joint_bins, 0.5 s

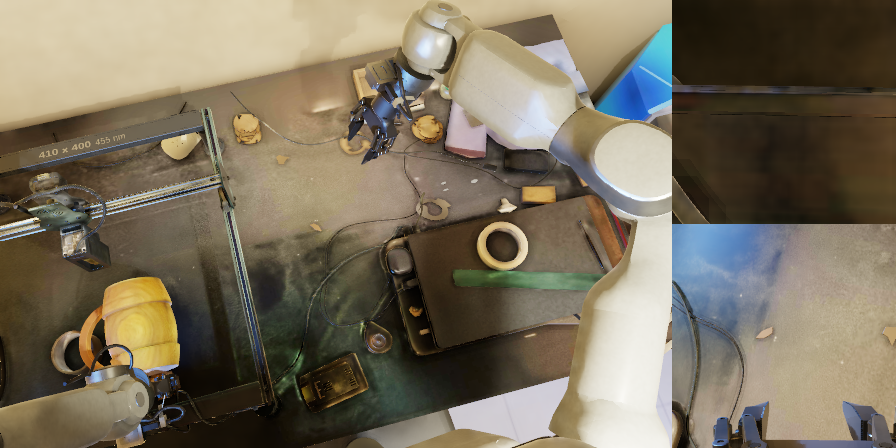R joints 41 57 -92 58 47 -6 -72, 606 -158 197, -6 37 -93, 99 15 0, 58. L joints 118 51 -23 -117 41 0 12, 309 356 20, 10 0 -100, 3 100 0, 58. Camera 173 29 1163, 29 -10 -95, -31 -95 0

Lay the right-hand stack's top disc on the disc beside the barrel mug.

128 128 128 128 128 128 128 168 129 127 128 127 131 133 129 144
